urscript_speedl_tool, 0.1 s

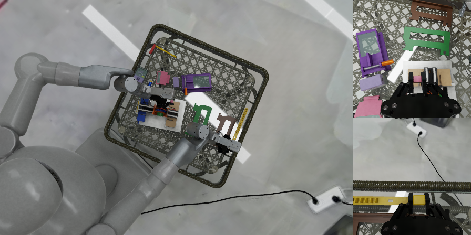R 254 1446 4, 67 69 -29, -39 0 -92, 19. L -25 1350 209, 69 71 -15, -20 -1 -98, 14. Camera 1491, 0 99 10, 100 0 0

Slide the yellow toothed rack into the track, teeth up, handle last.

speedl(in_tool([0.017, -0.029, -0.030, 0.53, -0.05, -0.58]), a=5) # right
rq_move(255) # right
speedl(in_tool([0.000, 0.000, 0.000, 0.00, 0.00, 0.00]), a=5) # left
rq_move(255) # left
